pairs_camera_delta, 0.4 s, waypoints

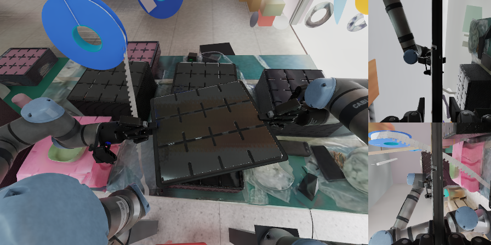R 243 -14 480, -99 10 5, 10 57 82, 13. L -97 20 500, 99 -11 -6, 11 56 82, 34. Camera 764, -5 -54 -84

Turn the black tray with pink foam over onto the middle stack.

R: position x=+0 y=-1 z=-1 rotation rx=+2.5 ry=-0.1 rz=-0.2 grip=-13 | L: position x=-1 y=+0 z=+0 rotation rx=+2.3 ry=-0.2 rz=-0.1 grip=+32
